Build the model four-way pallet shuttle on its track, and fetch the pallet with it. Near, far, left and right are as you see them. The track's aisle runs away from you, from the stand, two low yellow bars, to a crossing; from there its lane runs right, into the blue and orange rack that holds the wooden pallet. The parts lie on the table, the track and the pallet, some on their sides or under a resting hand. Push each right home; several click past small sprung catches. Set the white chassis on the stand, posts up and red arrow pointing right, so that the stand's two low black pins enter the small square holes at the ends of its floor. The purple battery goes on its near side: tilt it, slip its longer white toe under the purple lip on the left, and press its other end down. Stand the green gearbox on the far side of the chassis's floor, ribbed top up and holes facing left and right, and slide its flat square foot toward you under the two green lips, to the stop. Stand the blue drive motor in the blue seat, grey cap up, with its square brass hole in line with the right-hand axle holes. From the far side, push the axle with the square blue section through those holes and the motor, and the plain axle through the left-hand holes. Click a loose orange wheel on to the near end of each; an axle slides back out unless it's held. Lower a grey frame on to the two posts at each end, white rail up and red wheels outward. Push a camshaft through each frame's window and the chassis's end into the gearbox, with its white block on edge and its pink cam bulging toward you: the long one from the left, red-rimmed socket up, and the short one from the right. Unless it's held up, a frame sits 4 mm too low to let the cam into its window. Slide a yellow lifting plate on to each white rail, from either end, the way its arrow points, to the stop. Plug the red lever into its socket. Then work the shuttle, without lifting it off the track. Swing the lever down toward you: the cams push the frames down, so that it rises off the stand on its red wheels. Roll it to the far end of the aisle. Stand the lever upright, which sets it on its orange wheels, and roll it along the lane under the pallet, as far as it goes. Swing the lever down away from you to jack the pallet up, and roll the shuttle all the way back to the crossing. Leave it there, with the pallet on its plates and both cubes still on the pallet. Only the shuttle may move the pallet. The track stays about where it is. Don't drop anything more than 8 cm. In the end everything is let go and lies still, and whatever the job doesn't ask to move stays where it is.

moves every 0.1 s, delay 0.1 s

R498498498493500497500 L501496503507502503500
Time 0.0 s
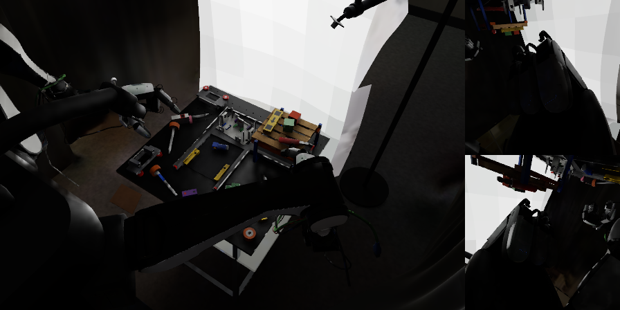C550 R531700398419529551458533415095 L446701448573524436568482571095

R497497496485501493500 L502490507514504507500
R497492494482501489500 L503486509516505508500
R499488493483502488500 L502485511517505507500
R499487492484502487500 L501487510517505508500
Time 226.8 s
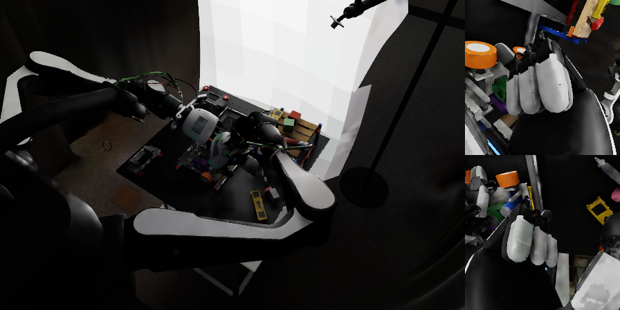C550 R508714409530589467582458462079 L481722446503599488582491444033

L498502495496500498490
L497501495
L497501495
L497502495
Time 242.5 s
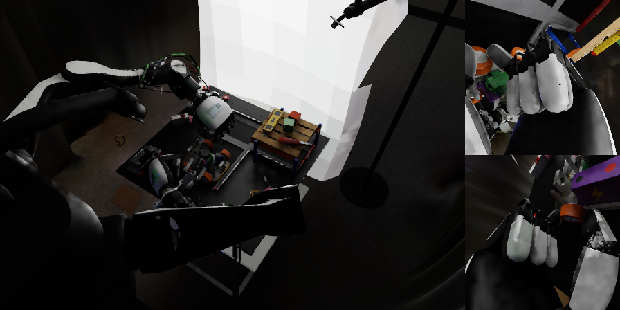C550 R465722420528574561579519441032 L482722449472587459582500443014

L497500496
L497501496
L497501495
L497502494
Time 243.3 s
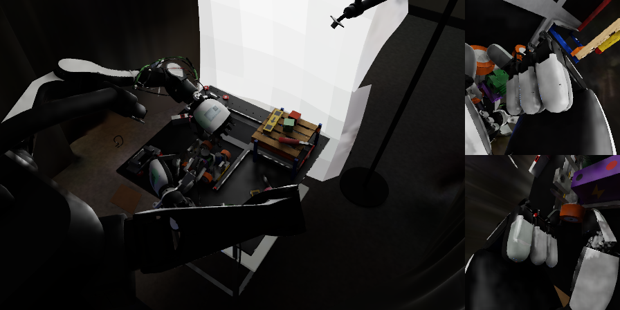C550 R464723420527575561579519442032 L481723447474588460583500445014

L496503490
L497503489
L498502491
L498502492
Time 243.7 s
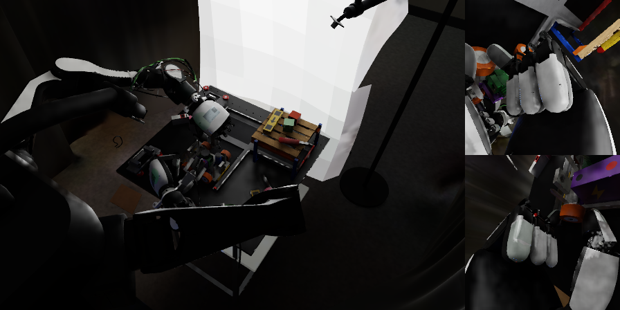C550 R464723420527575561579519441032 L481723446474588461584500445014

L498502492
L498502492
L498502491
L498502492
L498502492
L498502492
L498502492
L498502492
L498502492
L498502492
L500500500500500500500
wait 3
R501500502 L502500503
R502500503 L505500508
R501500502 L506492509
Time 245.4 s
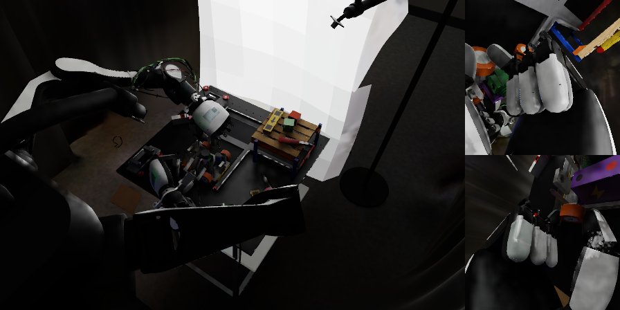C550 R464723420527575561579519441032 L481723446474588460583500445014

L507484511
R500500500 L507477512
R499500498 L508472513502498498500
R499500499500501499515 L506481514503498498500
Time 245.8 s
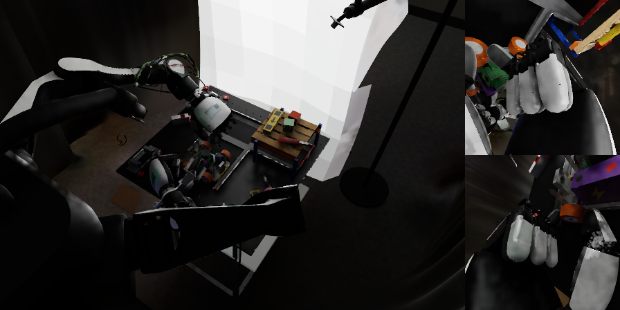C550 R465723420528575561579519441032 L482717446471586459582500443014

R499500499500500500515 L504491513503498498500
R499500499500500501512 L502497512503497498500
R500501499500500500508 L501498511503497499500
R499503498499500500506 L502497510502497499500
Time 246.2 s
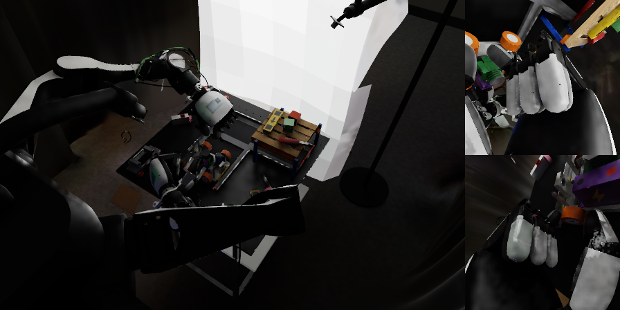C550 R465722421529573562578519441037 L483715447472587459582500443014

R498503498498499500505 L502497511503497498500
R497503498498499501505 L503497510503497498500
R498503498498499501505 L502497510502497498500
R497496495498499500505 L502497510502497498500
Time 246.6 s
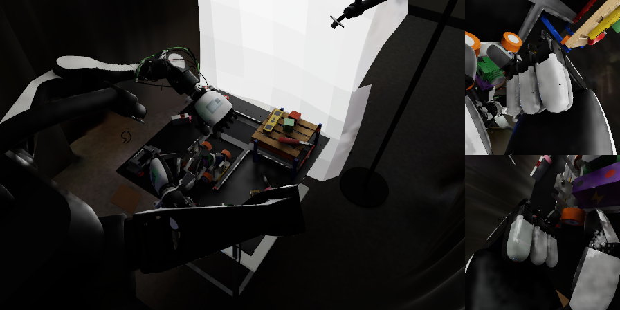C550 R465722421529573562578519441037 L483715447472587459582500443014

R496489491498500500505 L502497510502497499500
R495484489499499501505 L502497511503497499500
R495484489 L503497510503498498500
R495484495497503507509 L503497510503498498500
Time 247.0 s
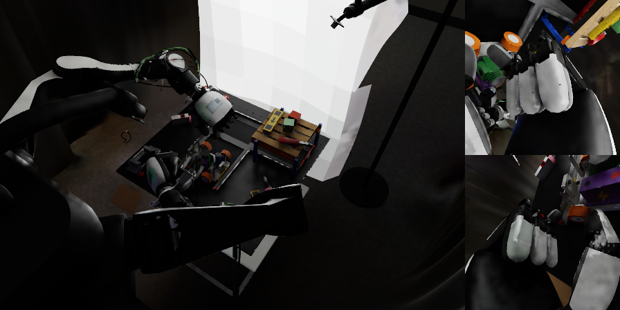C550 R464716418528573562579519442037 L482715447472587459582500443014

R492484500495508513509 L503497510502497498500
R488486502494509517513 L502497510502497499500
R484489502494508518512 L502497510502497499500
R483493502494508517515 L503497510503497498500
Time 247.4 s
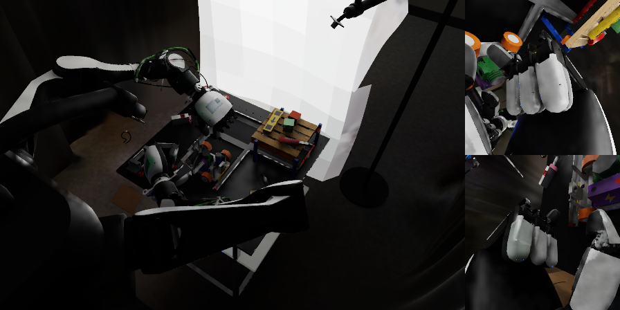C550 R462710419521581555566529431045 L482715447472587459582500443014

R483496502495508517512 L503497510503498498500
R482499501495508518515 L503497510502498498500
R482500501494507518512 L503497510502497498500
R481500502494507518515 L503497511503497499500
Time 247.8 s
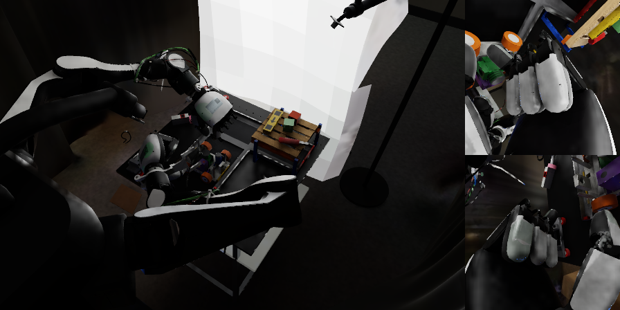C550 R458709420509588548549538421055 L482715447472587459582500443014

R482500503495507517512 L502497510503497499500
R482501503495508517514 L502497510503497498500
R483502502495508517512 L503497510502497498500
R483502502495508517515 L503497510502497498500
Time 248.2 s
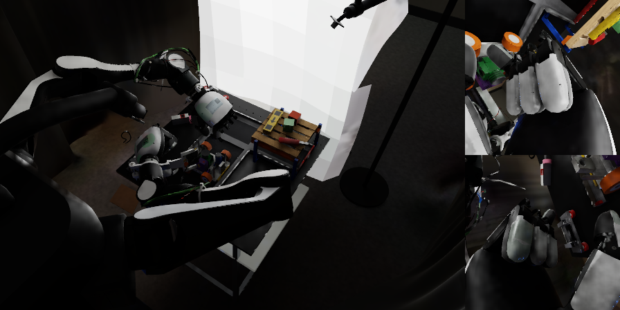C550 R453708422493590542529542414066 L482715447472587459582500443013

R483502503495507517512 L503497511502497498500
R483502503495507517515 L503497511502498498500
R484502503495508516512 L502497511503498499500
R484502503495508516514 L503497510503497499500
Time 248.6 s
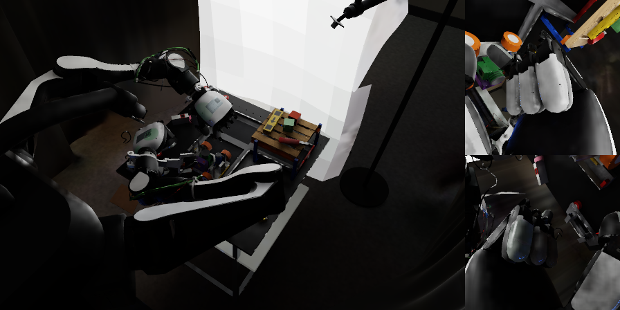C550 R449709423478589539508541409077 L482715447472587459582500443013

R483502503495508517511 L503497509503497498500
R483502503495507517511 L503497509502497498500
R484502502495507516508 L502497510502498498500
R484502502494508516507 L502497511502497498500
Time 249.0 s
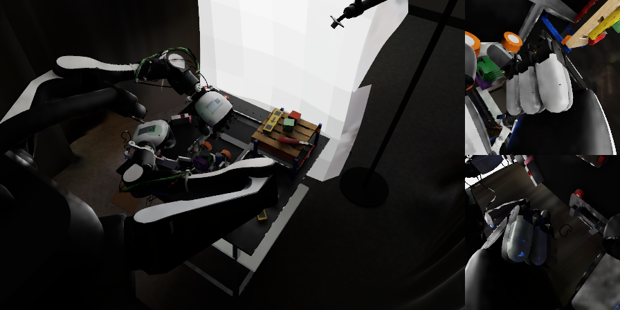C550 R444709425463585537488536407085 L482715447472587459582500443013

R484502503494508517505 L503497511503497499500
R484502503495508517500 L503497510503497499500
R485503503495508516500 L503497510502497498500
R485505502495508516500 L502497510502497498500
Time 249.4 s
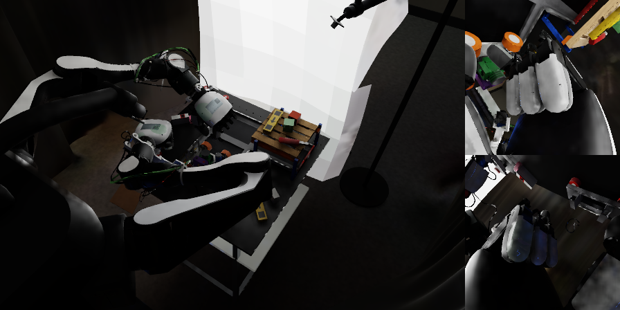C550 R440710426449577538468524408086 L482715447471587459582500443013

R484506502495507516500 L502497510502497498500
R485510502495507516500 L503497510503498499500
R486511502495507514500 L502497511503497499500
R490509501496504510500 L503497510503497498500
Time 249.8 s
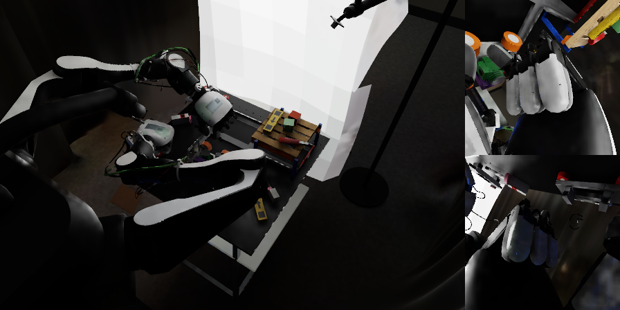C550 R436712428439567541454511412086 L482715447471587459582500443013

R490508500497502508500 L503497510502497498500
R491508500498502507500 L502497510502498498500
R491509499498502506500 L503497510502498498500
R491510498497502506500 L503497510503497498500
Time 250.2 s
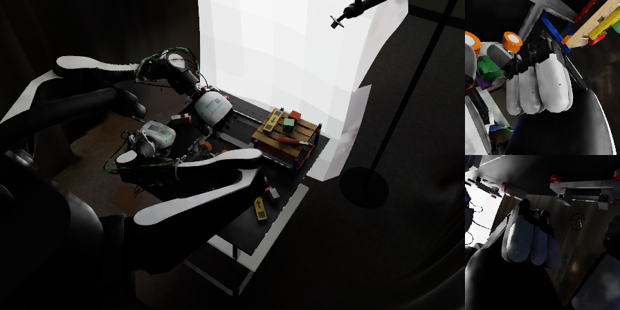C550 R434714429435563543449506414086 L482715447472587459582500443013

R491509498497502507500 L503497510503497498500
R492508499498501506500 L503497510502497499500
R494506498498500503500 L502497510502497499500
R495504498 L503497510503497498500
